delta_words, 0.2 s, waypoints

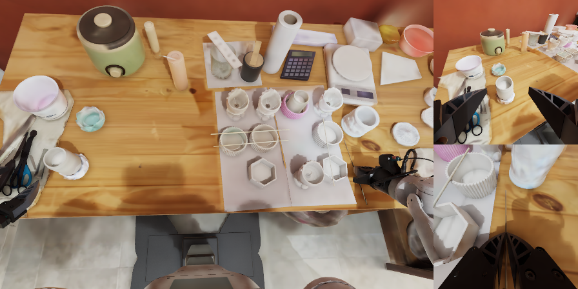R 522 710 178, -8 85 53, 99 0 15, 2. L -407 529 101, 30 58 76, 92 2 -38, 90. Camera 721, 6 94 34, 100 -7 0

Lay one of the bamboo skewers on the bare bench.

R right 1 up 47 near 1 tipaway 0 close 2
